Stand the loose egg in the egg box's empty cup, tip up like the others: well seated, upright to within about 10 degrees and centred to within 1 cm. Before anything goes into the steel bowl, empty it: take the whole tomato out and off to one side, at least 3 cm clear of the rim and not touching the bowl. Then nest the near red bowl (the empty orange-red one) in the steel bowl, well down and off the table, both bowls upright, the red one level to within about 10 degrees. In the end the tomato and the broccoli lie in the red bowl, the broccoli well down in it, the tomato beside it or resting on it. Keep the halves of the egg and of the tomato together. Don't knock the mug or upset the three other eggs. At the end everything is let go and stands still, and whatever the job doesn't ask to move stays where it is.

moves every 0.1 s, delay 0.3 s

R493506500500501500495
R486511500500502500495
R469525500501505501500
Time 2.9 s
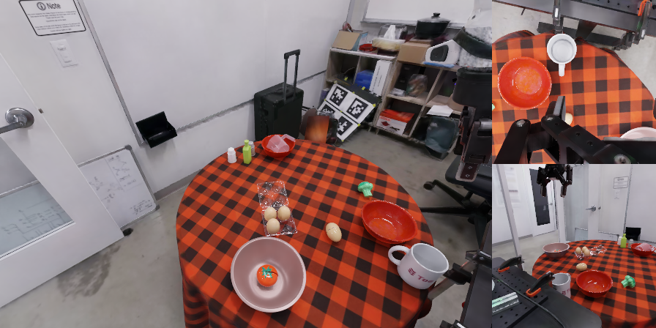C539 R587573321513598483441494419083e650467246

R454536499502508501500
R440548498502512502500
R431556498502515502500
R427560499503519502500
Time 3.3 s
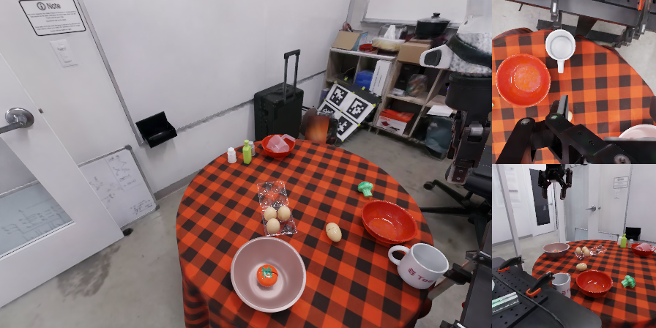C539 R583576322512598484440494420078e648466248

R426560500503521502500
R424559502503523502500
R423557503503525502500
R422557504504525502500
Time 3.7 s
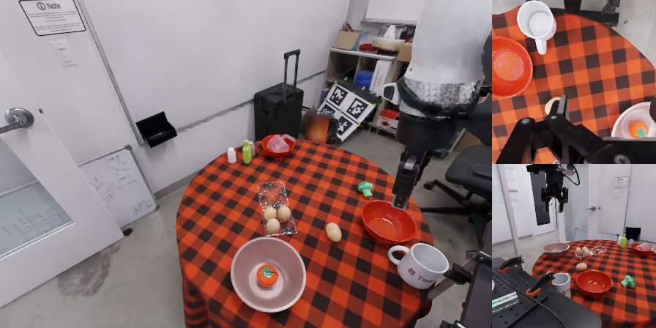C539 R565591320507599487430496429078e636466259

R421558504504526501500
R421560504504525501500
R421561505505524500500
R422563506505522500500
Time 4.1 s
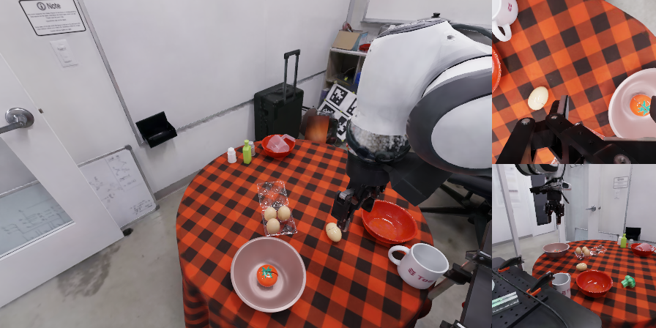C539 R543609319501600491414497449078e617470273

R423565508505520499500
R430563510505517499500
R435561511505514499500
R450556512504511499500
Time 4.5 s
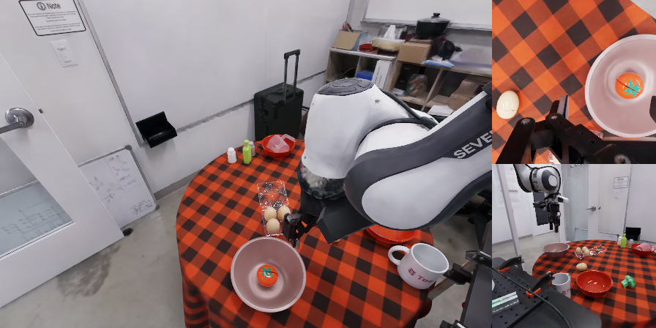C539 R525624318499600495406497467078e601479281

R462551512504508499500
R475541512503505499500
R484533511503503500500
R488520510
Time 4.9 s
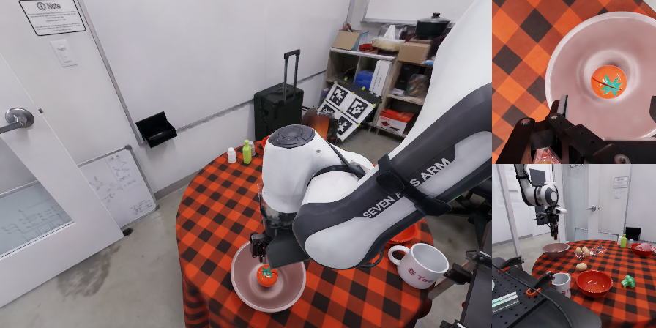C539 R508642318499600497402499481078e584493286

R491510509
R492504508
R493501507
R494500506
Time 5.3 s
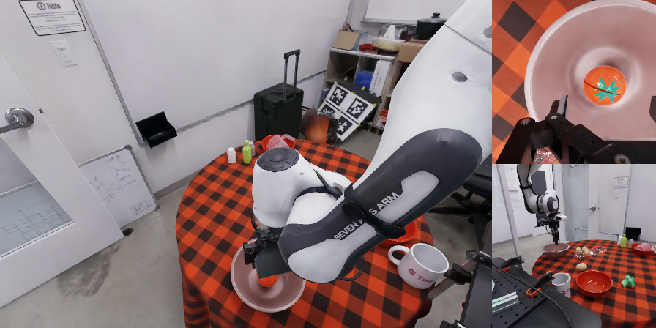C539 R506650319500600498402499483078e579500288

R494501505
R495501505
R495501505
R495501505
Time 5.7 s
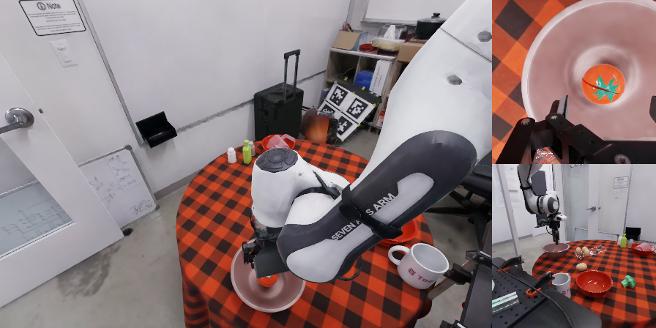C539 R505650319499600498402499483078e579500288

R495501505
R495501505
R495502505
R497502503
R498502502
R499502501
hold
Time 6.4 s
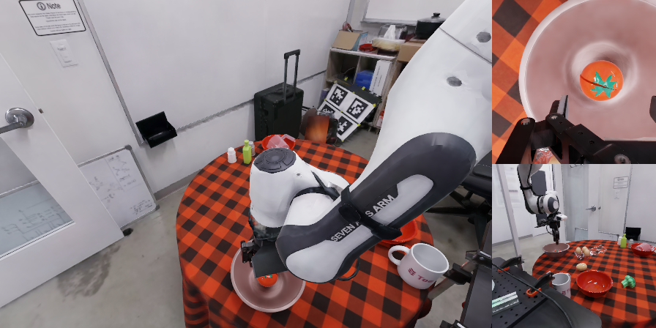C539 R504650320499600500401499483078e578501288

hold
R500512501
R499522501
R498536502
R496545502
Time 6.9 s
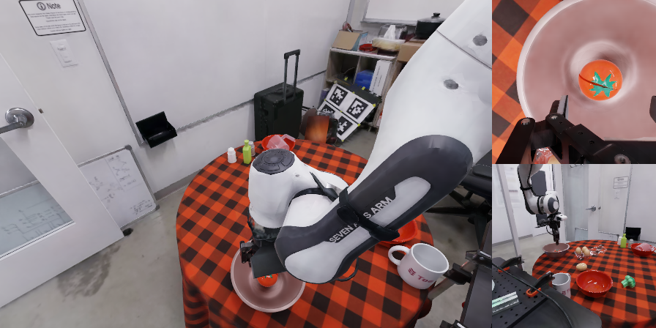C539 R504650320499600500401499483078e577502288

R495546502
R494543502
R494533503
R494524503
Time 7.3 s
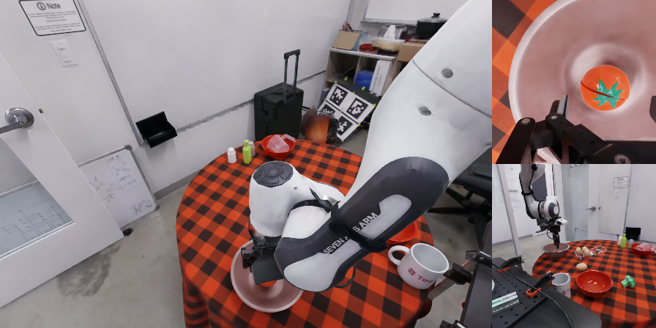C539 R504659320500600500401500483078e575507289

R494513503
R495506503
R496501502500500500460
R497499502500500500460
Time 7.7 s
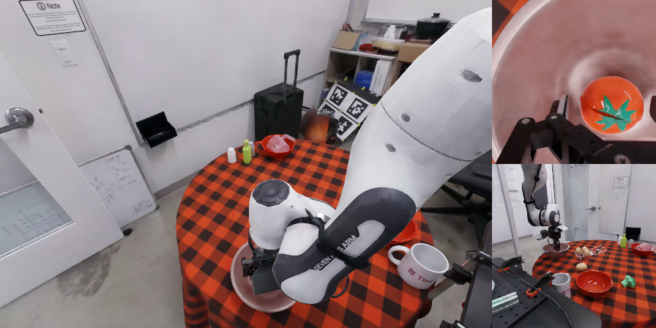C539 R504669320500600500401500483078e571515290

R499499501500500500460
R500500501500500500460
R501500500500500500460
R501500500500500500460
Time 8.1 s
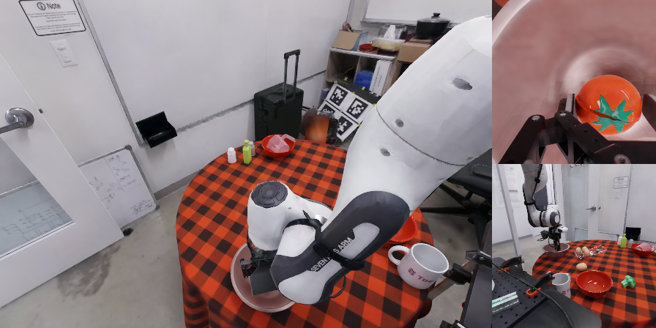C539 R503670321500600500401500483063e570516291

R501500500500500500460
hold
hold
hold
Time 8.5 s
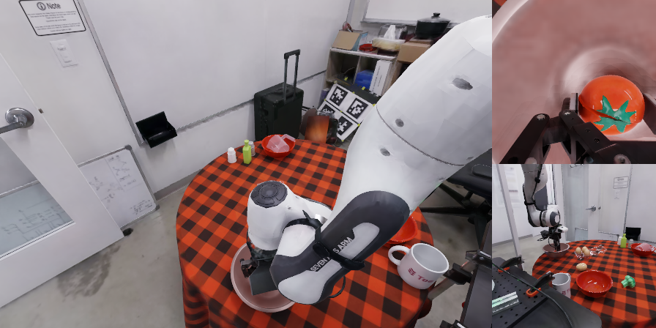C539 R503670321499600500401500483060e570516291

hold
R501490500
R501480500
R505459501
R510438501
R527428500
R543425499498500498490
R565437500497499497490
R580449501497499497490
